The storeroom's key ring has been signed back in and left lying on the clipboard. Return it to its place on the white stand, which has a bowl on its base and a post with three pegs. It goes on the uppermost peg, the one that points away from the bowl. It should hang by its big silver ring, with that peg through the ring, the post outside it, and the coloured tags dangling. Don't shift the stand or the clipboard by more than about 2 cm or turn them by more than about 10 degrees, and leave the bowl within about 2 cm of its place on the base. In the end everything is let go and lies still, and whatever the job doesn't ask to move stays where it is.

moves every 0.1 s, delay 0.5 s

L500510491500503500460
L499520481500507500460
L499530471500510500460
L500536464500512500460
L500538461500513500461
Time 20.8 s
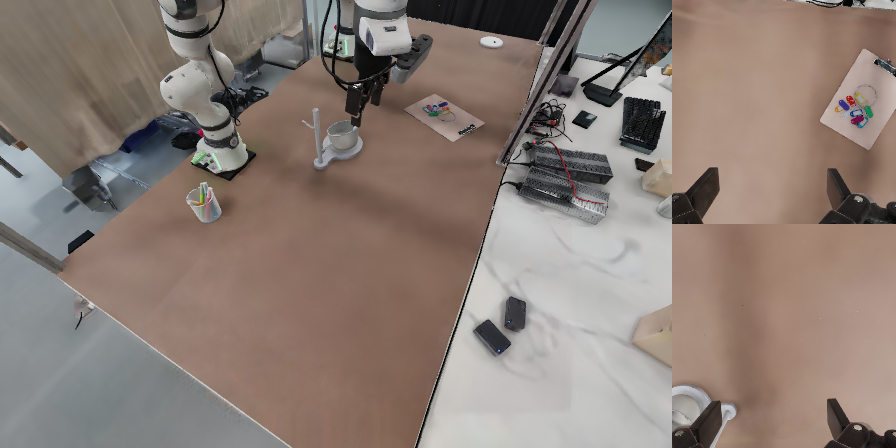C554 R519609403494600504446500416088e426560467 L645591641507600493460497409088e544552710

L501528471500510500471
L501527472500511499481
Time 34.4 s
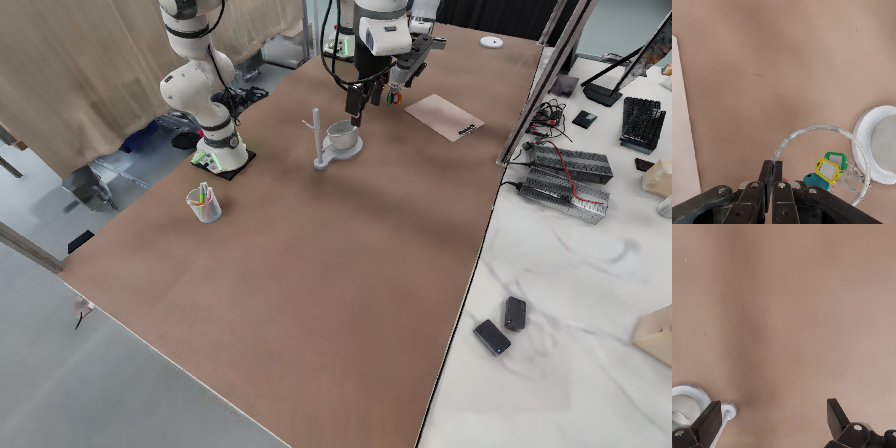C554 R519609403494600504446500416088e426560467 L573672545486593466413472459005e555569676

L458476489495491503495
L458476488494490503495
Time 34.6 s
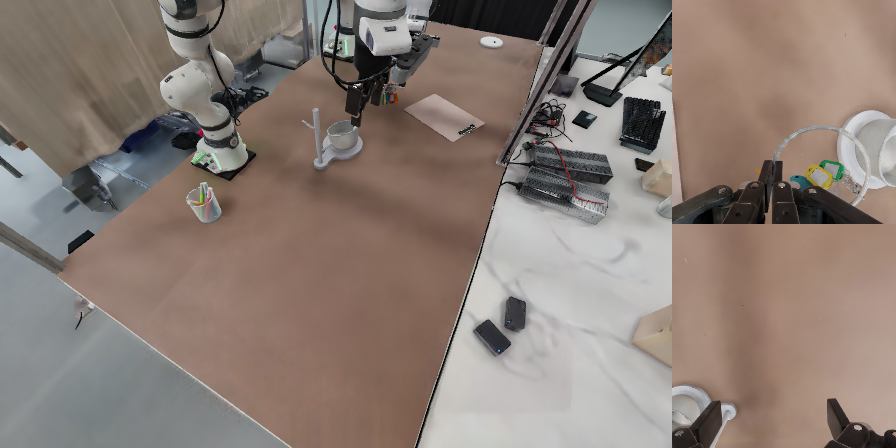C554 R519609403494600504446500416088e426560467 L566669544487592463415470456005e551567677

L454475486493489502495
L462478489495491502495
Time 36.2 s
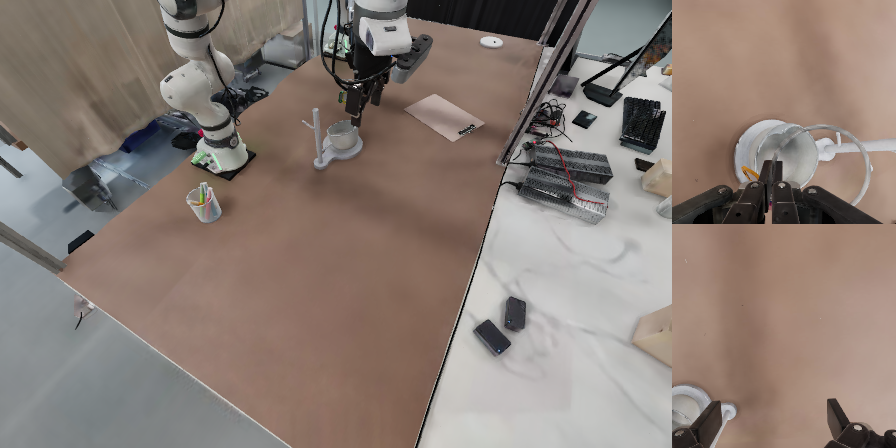C554 R519609403494600504446500416088e426560467 L522658532497582443433456440005e530562676

L457487469492490500495
L463489471493491500495
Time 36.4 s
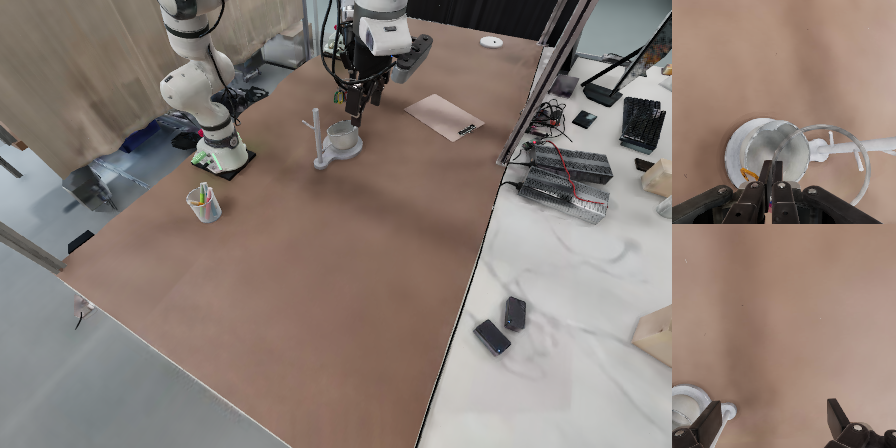C554 R519609403494600504446500416088e426560467 L517657531500581441436455438005e527562676

L460491469493491499495
L460492467493490499495
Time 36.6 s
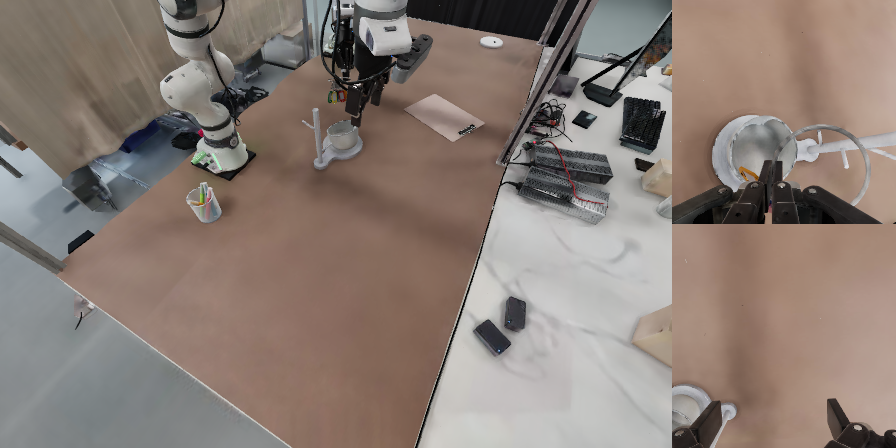C554 R519609403494600504446500416088e426560467 L510655530502579439438453437005e523562675

L458492464493489498495
L465492468494490498495
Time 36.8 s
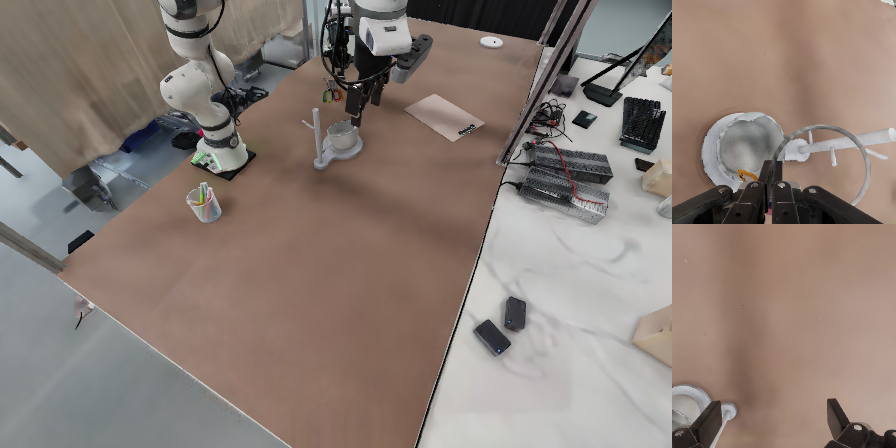C554 R519609403494600504446500416088e426560467 L504654528505577436441451436005e519563675

L464493466493490498495
L464495464493489497495
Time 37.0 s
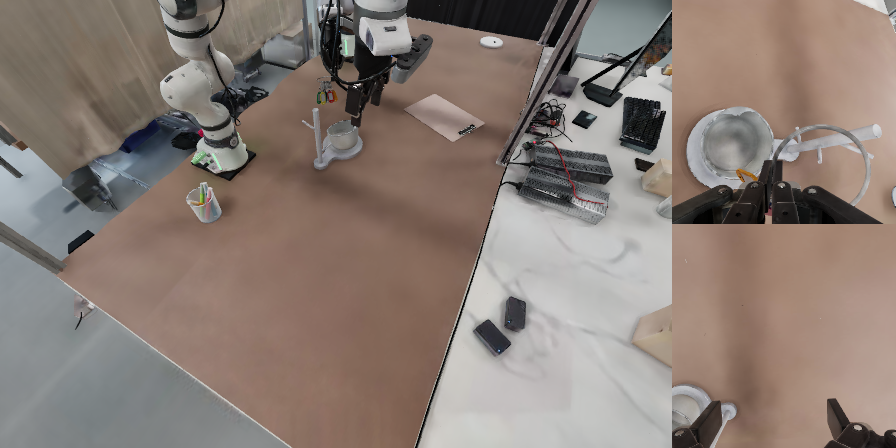C554 R519609403494600504446500416088e426560467 L499653526506576435443449436005e516564673

L462496461492488497495
L467495465493490497495
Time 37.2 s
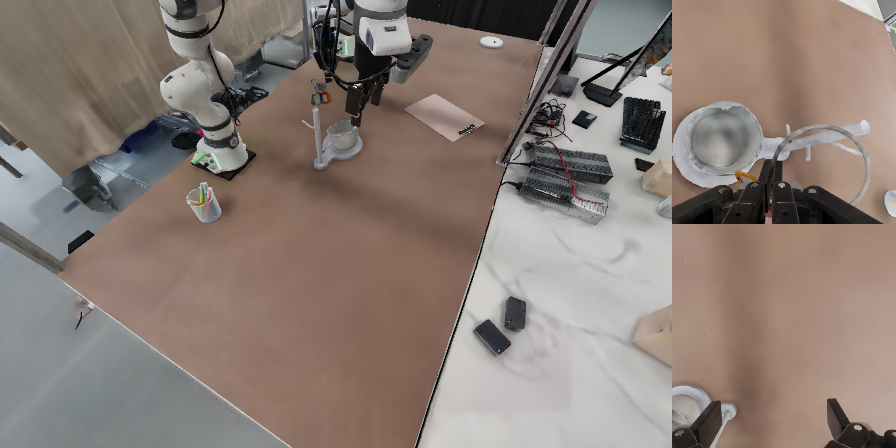C554 R519609403494600504446500416088e426560467 L494653523509574433445447435005e512566672

L466499462492490497495
L468503458492489497495
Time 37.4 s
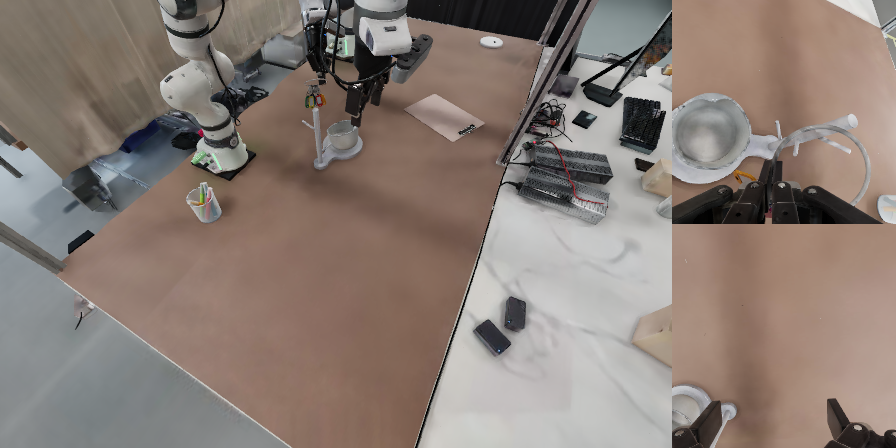C554 R519609403494600504446500416088e426560467 L487654520512572432448446434004e507569669

L469505456491488496495
L472504460492490497495
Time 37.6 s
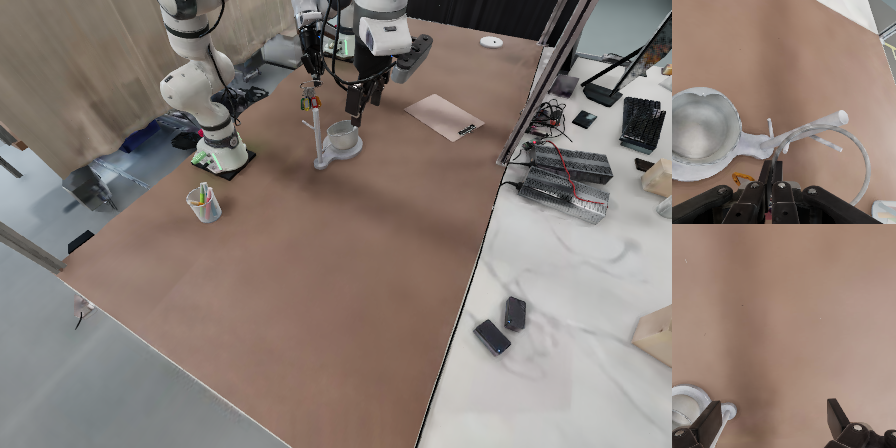C554 R519609403494600504446500416088e426560467 L484654518514571431450445433004e505571668

L476506462492491497495
L483505465493491497495
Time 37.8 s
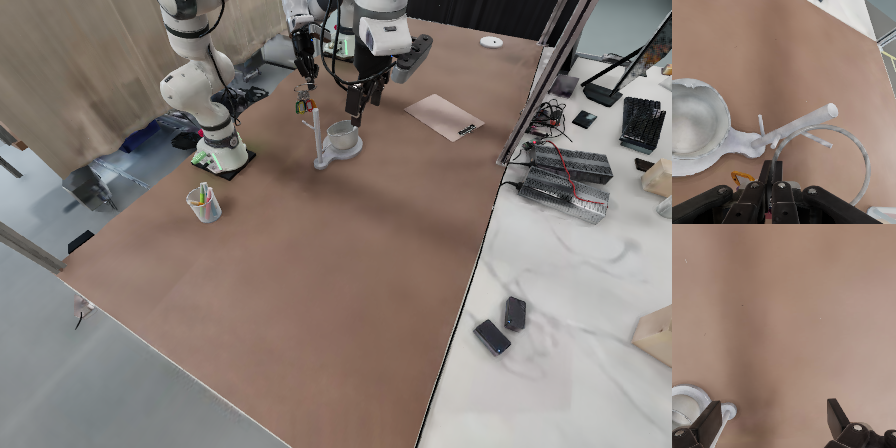C554 R519609403494600504446500416088e426560467 L479655515517569430452444433004e500575666

L489504467493491498495
L490503471494492498495
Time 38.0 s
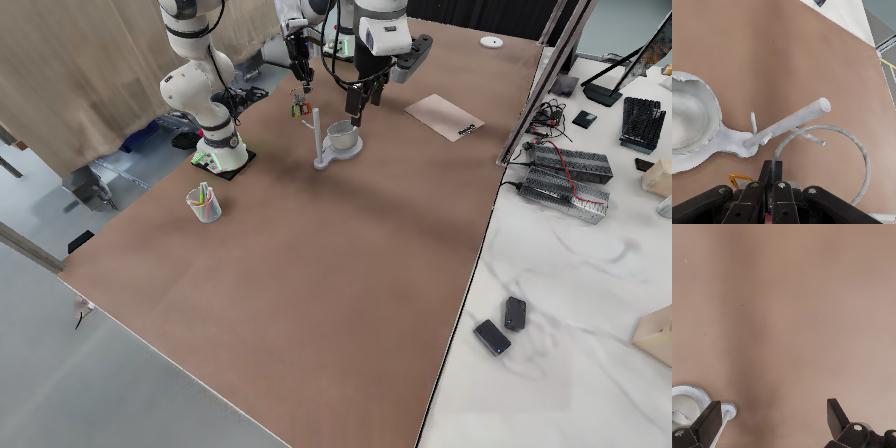C554 R519609403494600504446500416088e426560467 L474657510522567429455443432004e496581662

L490502475494493499495
L491501479495494500495
